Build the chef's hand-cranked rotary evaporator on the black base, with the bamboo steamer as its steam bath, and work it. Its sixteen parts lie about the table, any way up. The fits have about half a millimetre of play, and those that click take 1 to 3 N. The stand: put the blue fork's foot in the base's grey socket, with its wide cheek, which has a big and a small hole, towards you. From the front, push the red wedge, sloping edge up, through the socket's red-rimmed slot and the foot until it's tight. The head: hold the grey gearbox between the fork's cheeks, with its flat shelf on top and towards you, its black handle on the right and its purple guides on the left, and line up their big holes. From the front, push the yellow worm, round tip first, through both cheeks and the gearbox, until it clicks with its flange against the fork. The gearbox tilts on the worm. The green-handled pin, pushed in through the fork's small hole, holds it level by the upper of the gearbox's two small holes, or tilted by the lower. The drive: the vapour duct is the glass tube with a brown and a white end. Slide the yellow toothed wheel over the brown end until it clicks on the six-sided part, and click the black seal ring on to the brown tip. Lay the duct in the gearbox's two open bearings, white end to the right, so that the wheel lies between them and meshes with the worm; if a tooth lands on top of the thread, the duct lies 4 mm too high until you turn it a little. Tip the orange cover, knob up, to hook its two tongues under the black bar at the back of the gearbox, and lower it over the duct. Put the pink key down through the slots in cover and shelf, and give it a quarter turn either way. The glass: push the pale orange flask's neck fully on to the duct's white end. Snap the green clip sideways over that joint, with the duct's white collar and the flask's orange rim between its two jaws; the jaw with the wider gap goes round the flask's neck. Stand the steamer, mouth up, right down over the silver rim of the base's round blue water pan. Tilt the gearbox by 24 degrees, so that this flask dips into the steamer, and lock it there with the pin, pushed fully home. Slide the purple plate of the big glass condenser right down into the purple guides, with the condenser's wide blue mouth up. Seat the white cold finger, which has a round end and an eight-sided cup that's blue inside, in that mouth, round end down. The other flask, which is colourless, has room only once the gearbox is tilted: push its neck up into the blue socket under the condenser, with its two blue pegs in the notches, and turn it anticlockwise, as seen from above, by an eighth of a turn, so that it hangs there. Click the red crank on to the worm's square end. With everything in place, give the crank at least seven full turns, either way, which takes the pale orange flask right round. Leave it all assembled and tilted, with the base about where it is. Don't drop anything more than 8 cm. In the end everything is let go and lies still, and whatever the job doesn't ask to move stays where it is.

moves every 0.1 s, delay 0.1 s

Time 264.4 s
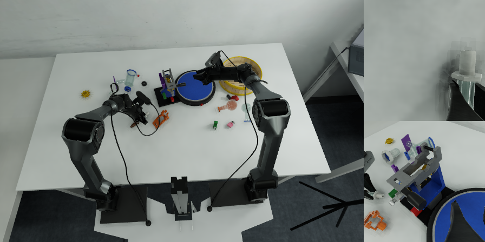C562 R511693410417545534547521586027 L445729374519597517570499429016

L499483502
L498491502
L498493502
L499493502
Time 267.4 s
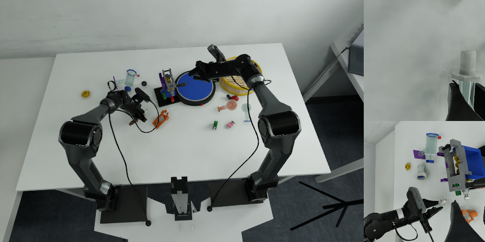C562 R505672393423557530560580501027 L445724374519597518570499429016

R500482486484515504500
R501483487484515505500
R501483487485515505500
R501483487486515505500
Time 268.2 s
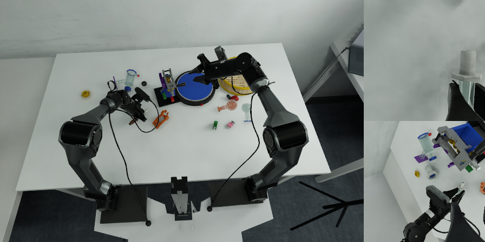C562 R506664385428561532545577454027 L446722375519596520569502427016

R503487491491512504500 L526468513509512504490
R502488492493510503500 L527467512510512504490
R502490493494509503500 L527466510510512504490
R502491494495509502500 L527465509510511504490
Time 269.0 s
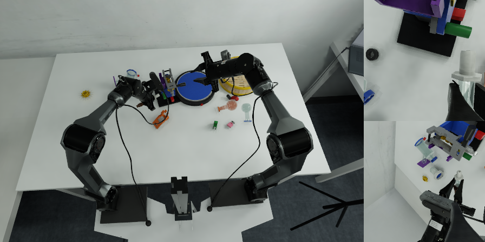C562 R507659381430563535529569434027 L460702384517592536550523416016

R503491495497507502500 L526465504511509503490
R502492496498506501500 L521473503508507502490
R502492496498506501500 L522474502509507502490
R502492496498506502500 L525473501510508502490
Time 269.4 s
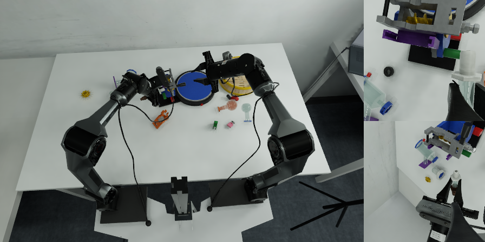C562 R507658380431563536524566429027 L467692386518588543542533415016

R503491495497506502500 L530470500512509502490
R502492496499505501500 L532467499514509502490
R502494498500503500500 L533466498514509501490
R501495499 L531469499514508500490
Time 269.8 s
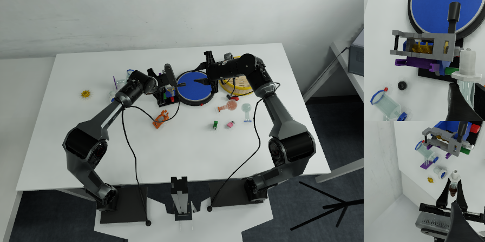C562 R507657379432564537519563425027 L476683386519583552532545417016

R501496500 L530469499513508499490
R502496499 L528470498512508499490
R501496499 L526473498511507499490
R501497500 L519481498508505499490
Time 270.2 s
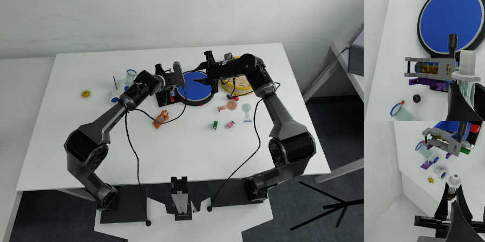C562 R508656379432564537519564425027 L483676386522577559525554420016

R501498500 L516484498507504498490
L515485498507504498490
L515484498507504498490
L515484498506504498490
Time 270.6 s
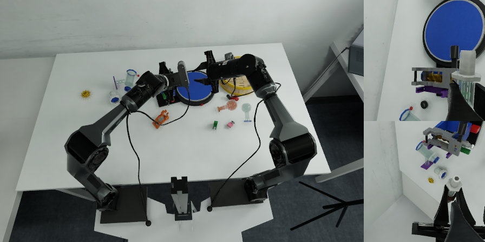C562 R508655379432563538519564426027 L487671385524573563521560423016

L512488499505503498490
L511489498504502498490
L511490498504502498490
L512489498504503498490
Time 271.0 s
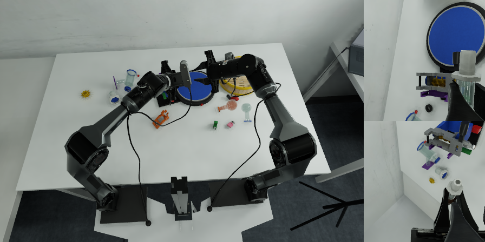C562 R508655379433563538519565426027 L489669385526571565520562424016

L512489498504503498490
L510490498504503498490
L508493499503502498490
L507494499503502498490
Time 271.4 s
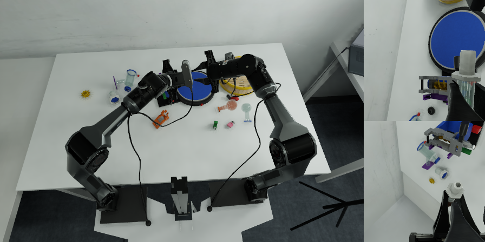C562 R508655379433563538519565426027 L490667385527570566520563425016

L507495499502502498490
L507495499502502498490
L507496499
L506497499
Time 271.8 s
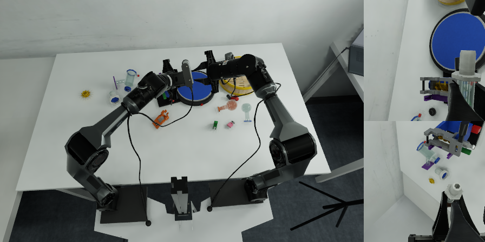C562 R508655379433563538519565426027 L491666385527569567520564426016

L504498499
hold
hold
hold
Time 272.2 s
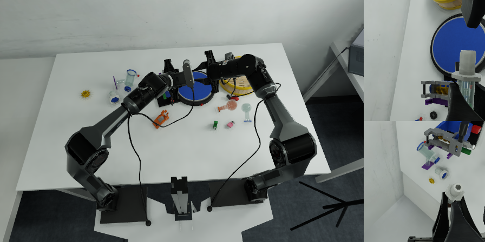C562 R508655379433563538519565426027 L492666385529568567519565426016

hold
R494505506
R489510510501501500500
R487512512
R487515513
R489516511
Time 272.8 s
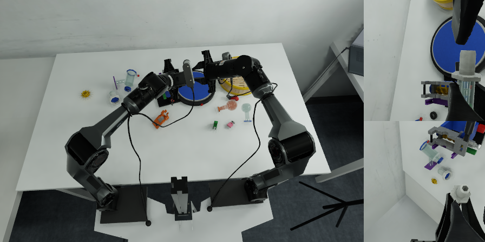C562 R505656381432562540518566427027 L492666385529568567519565426016

R491514509
R492512507
R493512506
R495510505
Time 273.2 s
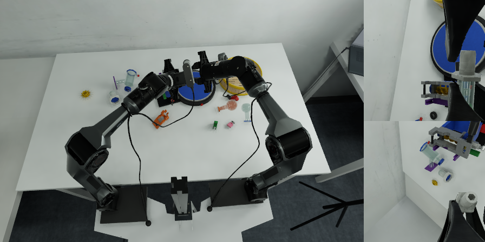C562 R502659383432562540518566427027 L492666385529568567520565426016

R495511505
R494511506
R494510505
R496509504
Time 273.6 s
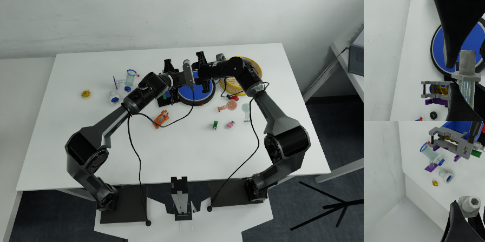C562 R501661384433562540518566427027 L492666385529568567519565426016

R498507503
R499506503
R498506502
R498506502
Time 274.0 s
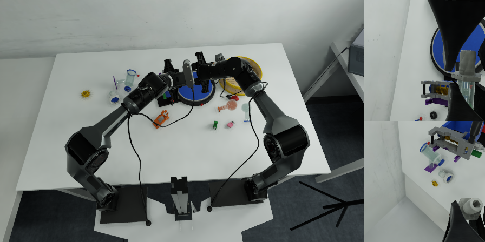C562 R500661384433562540518566427027 L492666385529568567519565426016

R499505502
R499503501
R500501501
hold
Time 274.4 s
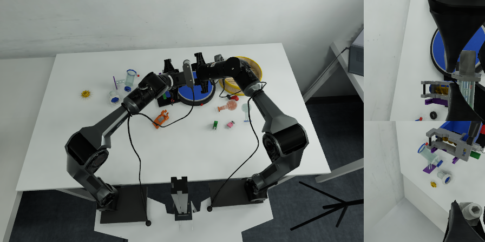C562 R500663384433563539518565426027 L492666385529568567519565426016

hold
hold
R500499500500500500472
R500499500500500500472
R500499500500500500487
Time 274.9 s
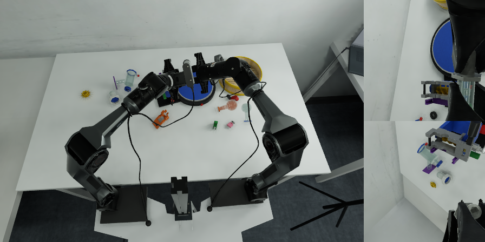C562 R500663384433563539518565426014 L492666385529568567520565426016

R500499500500501500487
R500499500500501500487
hold
hold
hold
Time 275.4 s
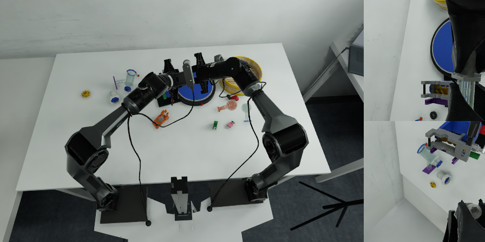C562 R500663384433563539518565426014 L492666385529568567519565426016

hold
L500500500500500500515
L500500500500500500515
L500500500500500500512
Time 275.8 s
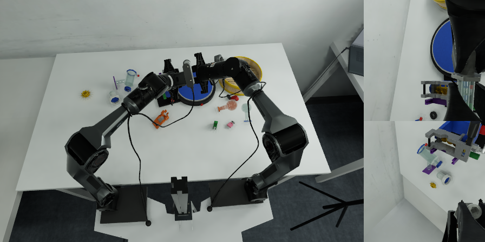C562 R500663384434563540517565426014 L492666385529568567519565426028

hold
hold
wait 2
L498497497
L497494493
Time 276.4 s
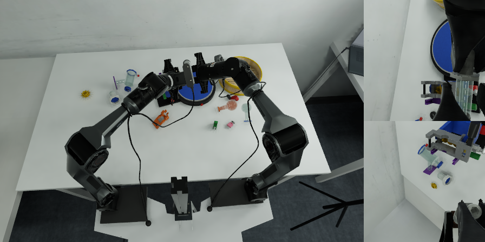C562 R500663385434563540517565426014 L492665385529568567519565426029

L494489487
L491486482
L488485480
L487484479
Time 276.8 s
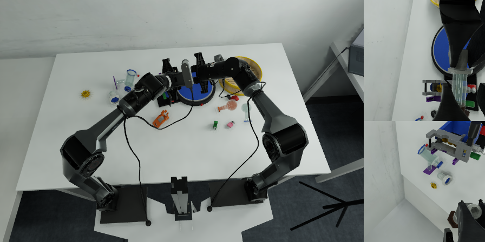C562 R500663385434563540518565426014 L491660380531567568520565427029

L490492486
L494499493
L496504498
L497505500
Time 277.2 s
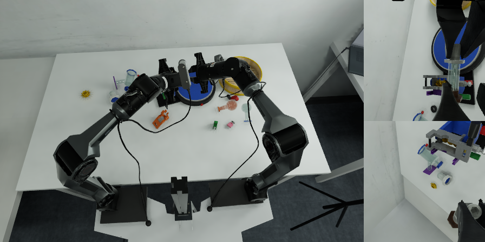C562 R500663385434563540518565426014 L489656376531567568520565427029

L497505500
L497505500
L498504500
L498503500
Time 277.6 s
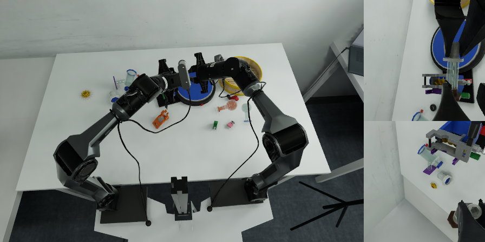C562 R500663385434563540518565426014 L489657376530567568520565427029

L499502500
hold
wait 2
R501507499497499501490 L495502504496499498500
R501513498493499503490 L490504508493498496500
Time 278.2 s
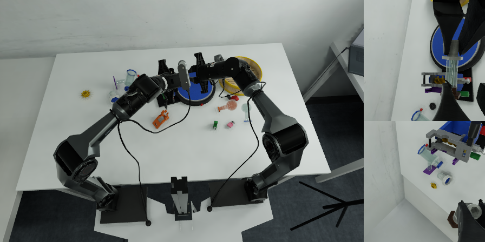C562 R500663384433563540518565426014 L488657376529568567519565426029

R499522495489498505490 L484504513488497491500
R499530494485497507490 L482503516485497487500
R499533494484497508490 L482497518484499483500
R499531494484497509490 L484492518485501481500
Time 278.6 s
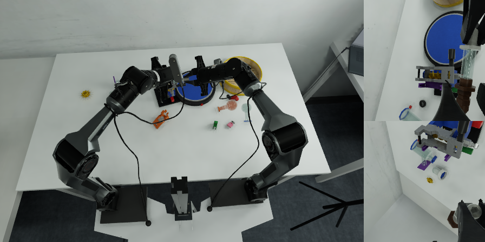C562 R499669382428563530516557419014 L481659380535574558530550419029

R499526494486498509490 L485484518489502479500
R499523495487498509490 L485478518492503478500
R500520496488499509490 L484471519495504477500
R500518496489499509490 L483467519498504476500
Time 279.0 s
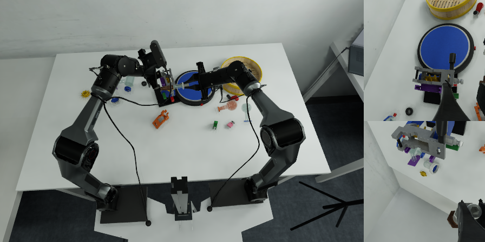C562 R499675381422559522512548413014 L475654387552569550540532414029

R501516496489500509490 L485481518498504476500
R501515497490500510490 L487496516497504476500
R501512498492500507490 L491517513495502480500
R500509499495500504490 L493532510493499483500
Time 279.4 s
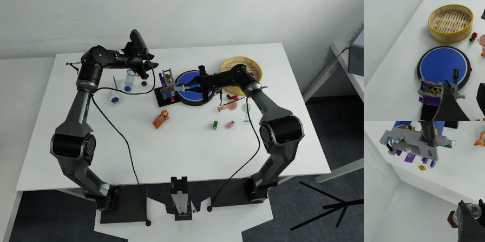C562 R500678380418554517508541409014 L470650391567557547544521413029

R500506499497500501490 L494538509492497486500
R500505499497500501490 L492538508493495488500
R500506499497500501490 L489537508493493489500
R500506499497500500490 L488532508495492490500
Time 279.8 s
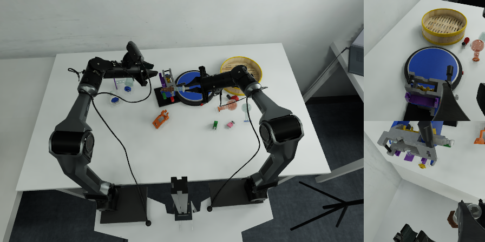C562 R499679380416552517507540409014 L467666392574551543549503413029

R500505499 L487530507495491491500
R501503499 L487527506496492493500
R501502499 L488523505497492494500
L491513505498494496500
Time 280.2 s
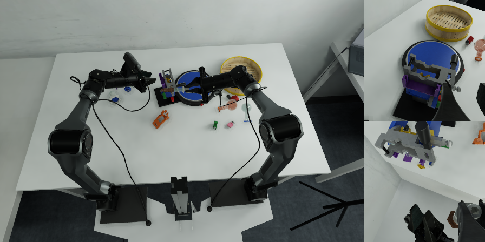C562 R499679380416553516507539408014 L464675392575549545555494416029

L492510505499495497500
L492509505499495497500
L492510503499496497500
L492509504499496497500
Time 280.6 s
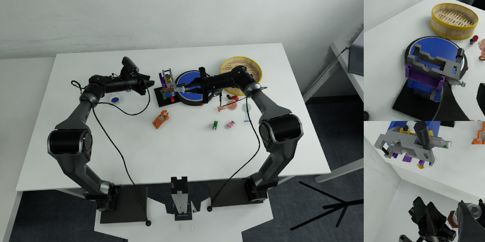C562 R499680380416553516507538408014 L462680392573548548559490420029

L494505504500497498500
L494505504500496498500
L494506504499496498500
L493507503499496498500
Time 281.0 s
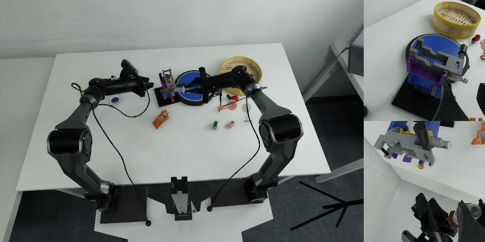C562 R500680380416553515507538408014 L461683392573548549560488421029

L493506503499496498500
L494504504500497498500
L496501504
L497499504
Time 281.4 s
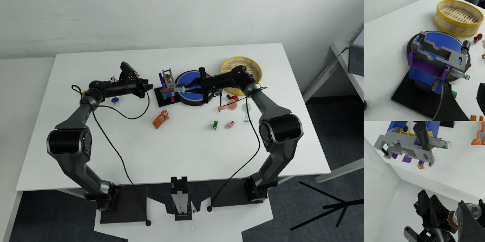C562 R500680380417553515507538408014 L460684391572548550562487423029

L497499504
L497499504
L497499504
L497500503
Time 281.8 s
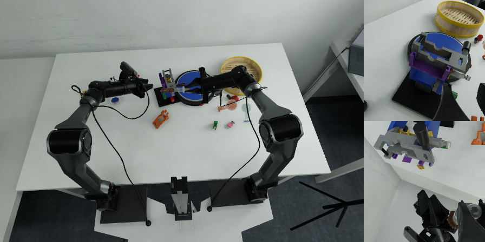C562 R500680380417553515507538408014 L460684392572547550562487423029

L498500502
hold
hold
hold
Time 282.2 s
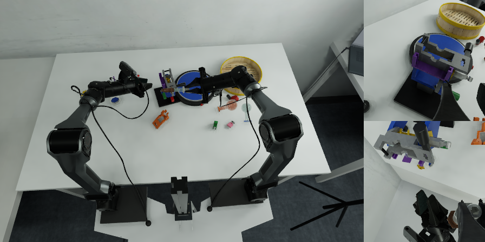C562 R500680380417553515507538408014 L459684392572547551563487423029

L491506506496498502513
L482512512493496503513
L472517517490494505507
L467518519489493507500
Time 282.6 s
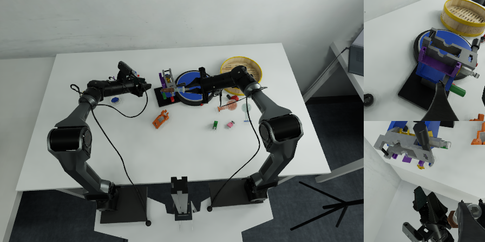C562 R500680380417553515507538408014 L454688395569551551566484427041

L465518518488492507500
L477511511492495505500
L476511510492495505500
L472512511492494505500
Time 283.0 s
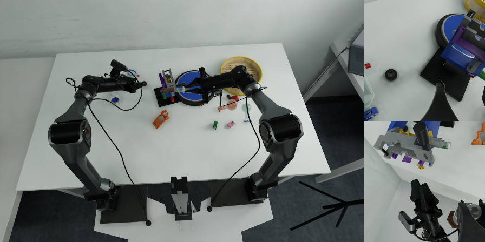C562 R500680380417553515507538408014 L445693400562560551573480435041

L466515513490492506500
L474511509492494505500
L473511508492493505500
L470511508492492505500
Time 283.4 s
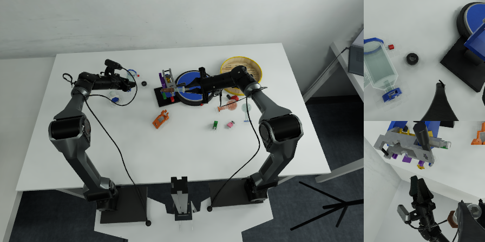C562 R500680380417553515507538408014 L434698404553568550580479444041

L464513510491491506500
L472510507493493505500
L470509507494492505500
L467510507493491506500
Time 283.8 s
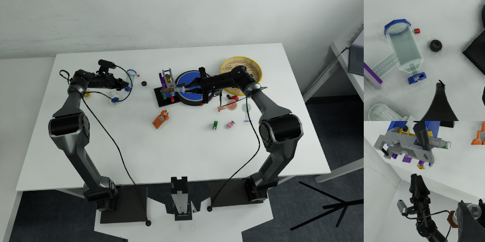C562 R500680380417553515507538408014 L425702406546574549586478453041

L461511509493490507500
L470508506494492505500
L469508504494491505500
L466508504494490505500
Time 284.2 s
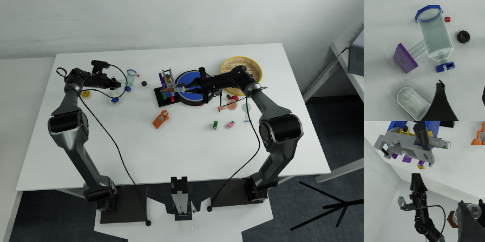C562 R500680380417553515507538408014 L413707408536581547591480465041

L460509506493488506500
L469506504495491505500
L468506503496491506500
L465506503496490506500
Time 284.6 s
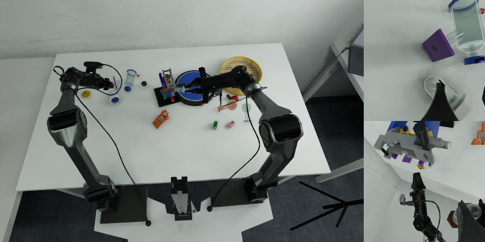C562 R500680380417553515507538408014 L403710409527585545596482476041

L459507504495488507500
L453507503495486508500
L452507502495485508500
L457506501495487507500
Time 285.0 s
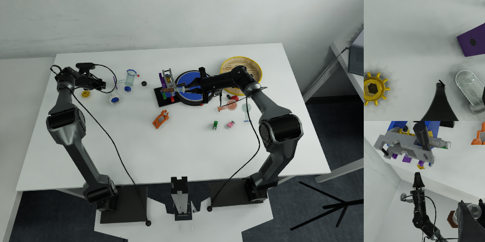C562 R500680380417553515507538408014 L391713409516589543599487489041

L460505500496487507500
L464503499497489506500
L468501499497490506500
L478499500498494504500
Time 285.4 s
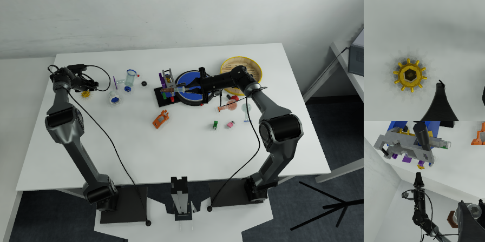C562 R500680380417553515507538408014 L378717409504592540600493504041

L481498500499494504500
L484498500499495503500
L483498500499495504500
L484497500499495504500
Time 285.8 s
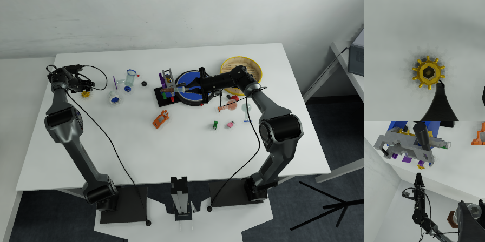C562 R500680380417553515507538408014 L373717408501592538599495509041

L488496499500497503500
L490496499500497502500
L490496500500497502500
L488497500500497503500
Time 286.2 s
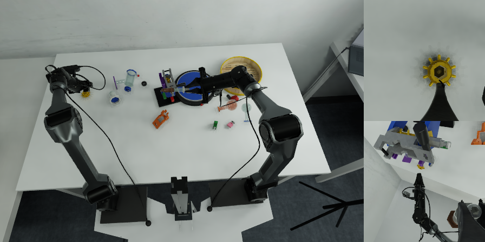C562 R500680380417553515507538408014 L370718408498593538599497513041

L487497500500497503500
L490496500500497503500
L493495501500498503500
L495495501
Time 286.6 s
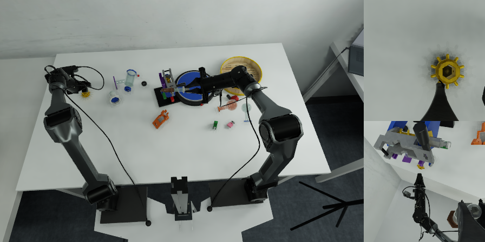C562 R500680380417553515507538408014 L368718407496593537599498516041

L496495502
L497495502
L497495501
L498496501
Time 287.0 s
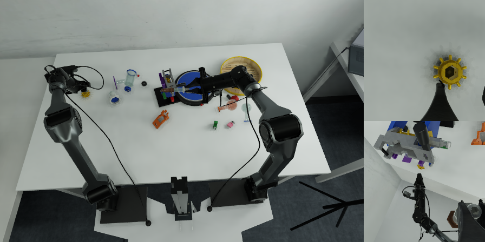C562 R500680380417553515507538408014 L367718408494593537599499516041

L499497500
L500497500
hold
hold
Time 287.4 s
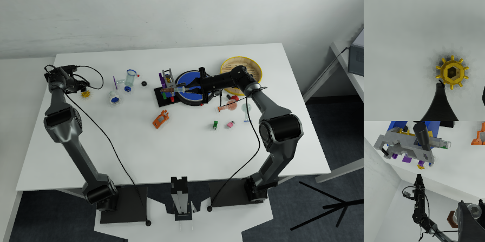C562 R500680380417553515507538408014 L366718408493593537599500517041

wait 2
L501507505
L501514509
L501519511501500499500
L502521511
L502518510
L503514510
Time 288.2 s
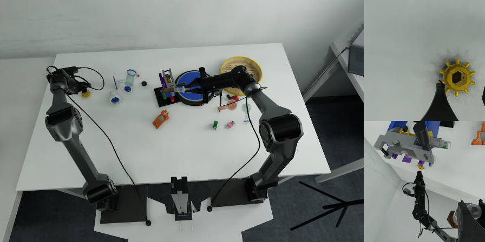C562 R500680380417553515507538408014 L365723409494593536598500517041

L503511510
L503510510
L503508508
L504508508
